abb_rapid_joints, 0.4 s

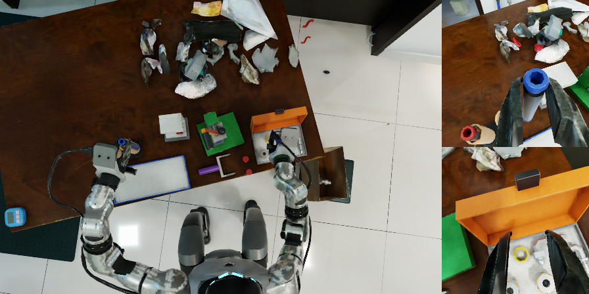R joints -38 -26 -6 -5 55 64 -37, 404 -183 131, 83 -6 -56, -13 -99 -8, 31. L joints -45 72 12 0 -70 69 -8, 379 248 305, 88 -23 -41, -25 -97 0, 18. Camera 261 5 1189, 10 -1 -99, -5 -100 0
T_ROB_R: MoveAbsJ [-38.3,-26.3,-5.9,-5.5,54.9,64.5,-37.3], vmax, fine, tool0;
T_ROB_R: g_MoveTo 31.0;
T_ROB_L: MoveAbsJ [-44.9,72.1,11.7,-0.1,-70.4,68.8,-7.6], vmax, fine, tool0;
T_ROB_L: g_MoveTo 17.5;

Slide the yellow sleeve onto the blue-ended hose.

T_ROB_R: MoveAbsJ [-39.3,-18.0,-7.2,-3.4,54.6,65.6,-49.6], vmax, fine, tool0;
T_ROB_R: g_MoveTo 31.1;
T_ROB_L: g_MoveTo 0.0;
